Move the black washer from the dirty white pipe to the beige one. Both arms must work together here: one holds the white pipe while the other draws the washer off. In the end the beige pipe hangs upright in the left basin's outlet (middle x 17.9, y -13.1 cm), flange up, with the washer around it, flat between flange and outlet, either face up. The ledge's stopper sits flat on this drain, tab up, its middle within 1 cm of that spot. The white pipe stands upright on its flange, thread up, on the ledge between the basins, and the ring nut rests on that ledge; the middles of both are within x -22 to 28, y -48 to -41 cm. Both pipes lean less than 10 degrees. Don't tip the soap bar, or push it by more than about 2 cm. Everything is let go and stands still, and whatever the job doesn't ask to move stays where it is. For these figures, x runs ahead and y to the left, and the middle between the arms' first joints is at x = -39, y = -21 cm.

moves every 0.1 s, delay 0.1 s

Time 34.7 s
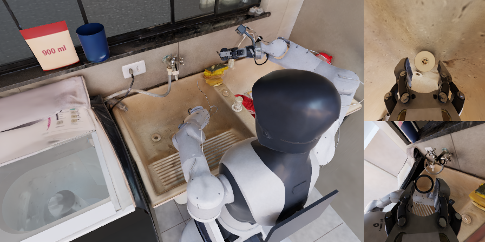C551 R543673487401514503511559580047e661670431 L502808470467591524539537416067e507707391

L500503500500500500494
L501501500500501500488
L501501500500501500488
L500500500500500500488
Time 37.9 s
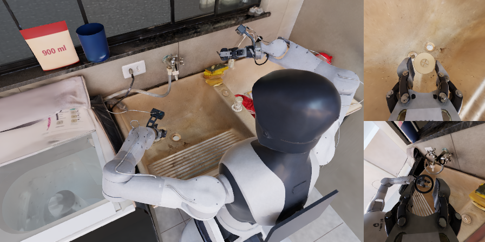C551 R543673487401514503511559580047e661670431 L472767447528567568592502460055e447686335

L501497502
L501498501
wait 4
R496506502499501498490e496499502
R486524509498503493490e487497506
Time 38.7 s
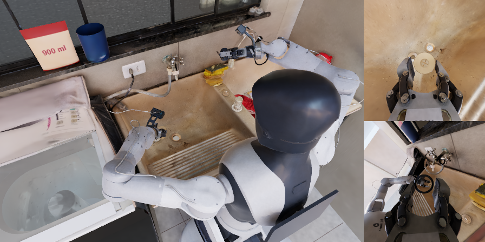C551 R543673487401514504511559580047e660670431 L472766447528567568592502460055e447686335

R473550517496505486490e473496513
R463577521495508480490e459498519
R457598521496509476490e448503522
R454615515497509473490e437510522
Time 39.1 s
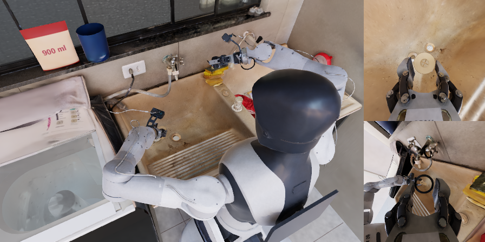C551 R531696495407535512532558575047e648669436 L472766447528567569592502460055e447686335

R454626507499509471490e429518520
R456630494502507471490e424528515
R458627482505504472490e423537508
R461619469507502475490e426543500
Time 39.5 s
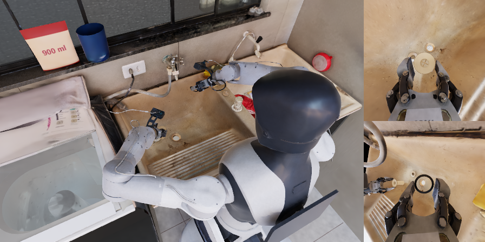C551 R513746498431568525562537570047e621677443 L472766447528567569592502460054e447686335

R463607458509500479490e431546491
R465592450510497483490e439546484
R469574448509496487490e448542479
R474556451507497491490e460535478
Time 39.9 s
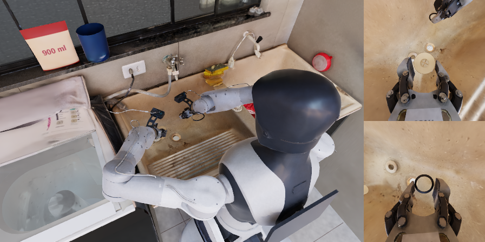C551 R499786482453581536568508573047e594694439 L472766447528567569592502460054e447686335

R480538461506497494490e471527481
R488522475504498497490e483516488
R495508490e494507495
R499502499
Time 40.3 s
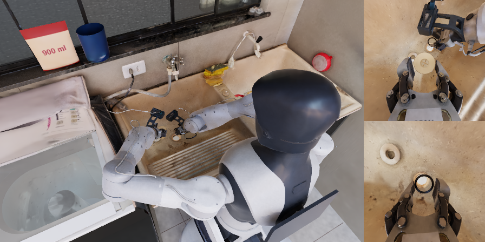C551 R492800469458581540566497575047e583703433 L472766447528567569592502460054e447686335

hold
hold
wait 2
R496513497500499500490
R492527495501498500490
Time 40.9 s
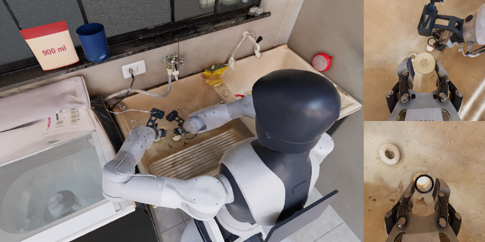C551 R491801469457581541566497575047e582706432 L472766447528567569592502460054e447686335

R495530495
R498525498
R500516501
R500511499
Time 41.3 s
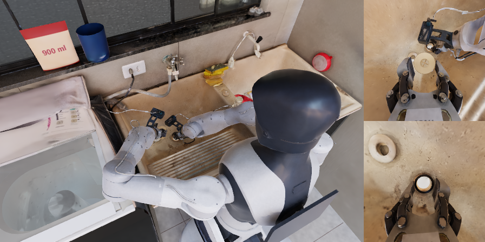C551 R489810468457581541565496576047e580712429 L472766447528567569592502460054e447686335

R499505499
hold
R500502499500500500514
R500501498500500500505
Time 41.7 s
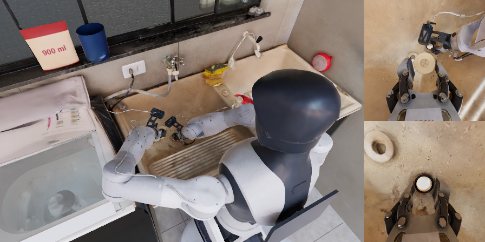C551 R489812468457580541565496576048e579714428 L472766447528567569592502460054e447686335

R501501498500500500511
R501500499500500500506
R505488495500500500505
R510476492e517480518
